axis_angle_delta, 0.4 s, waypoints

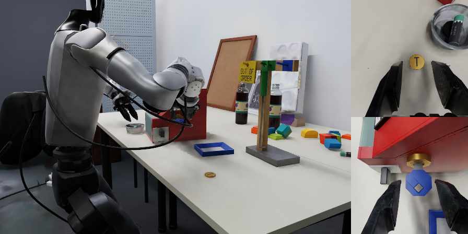R 283 -32 87, 10 66 -74, 99 -17 -1, 45. L 222 293 36, 36 -60 -72, -85 -52 1, 37. Camera -95 -803 259, 42 89 -19, 91 -42 -1

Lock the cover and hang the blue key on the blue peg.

right position: -0.1 0.1 -0.3; rotation: -0.75 -0.64 -0.18 0.6; gripper: 4.6
left position: -0.1 -0.1 -0.1; rotation: -0.21 0.41 -0.89 0.3; gripper: 3.8
